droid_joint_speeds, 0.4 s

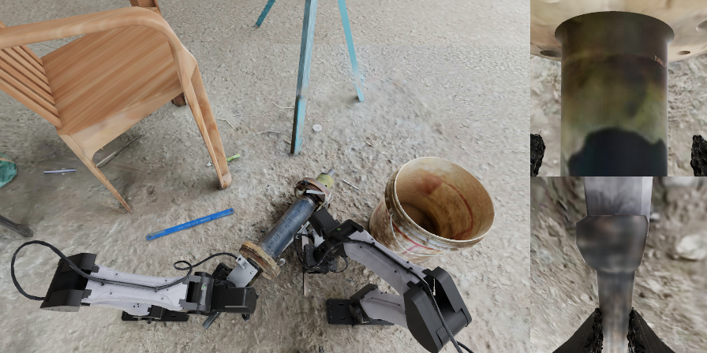R joints 33 72 37 -52 -25 36, 115 -151 45, -19 37 -91, -10 -93 -36, 18. L joints -91 73 43 -41 -24 -48, 66 52 77, 40 -29 -87, -63 -77 -3, 93. Camera -101 -20 954, 52 1 -85, 1 -100 0

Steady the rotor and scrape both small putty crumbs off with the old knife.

[-0.07, 0.25, 0.01, 0.07, -0.08, -0.22, 0.87, 0.31, -0.32, 0.47, -0.70, 0.08, 0.16, 0.00]
